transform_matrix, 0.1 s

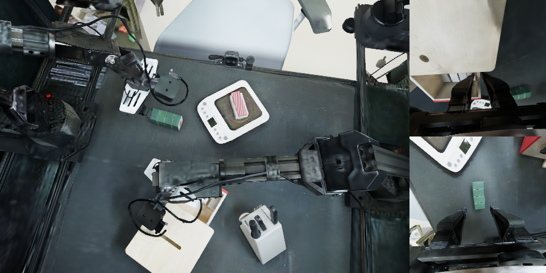R -87 -187 96, 5 26 -96, 98 -18 0, 56. L 110 -74 57, -3 3 -100, -39 -92 -1, 16. Camera 178 -6 745, -29 -4 -96, -16 99 0
right matrix: 0.172 0.984 0.051 -0.087 0.948 -0.179 0.263 -0.187 0.268 0.004 -0.964 0.096; gripper: 0.056
left matrix: 0.919 -0.392 -0.028 0.110 -0.392 -0.920 0.025 -0.074 -0.036 -0.012 -0.999 0.057; gripper: 0.016

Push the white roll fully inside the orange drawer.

right matrix: 0.170 0.984 0.051 -0.087 0.948 -0.177 0.263 -0.187 0.267 0.004 -0.964 0.096
left matrix: 0.920 -0.389 -0.038 0.106 -0.390 -0.920 -0.020 -0.082 -0.027 0.033 -0.999 0.065
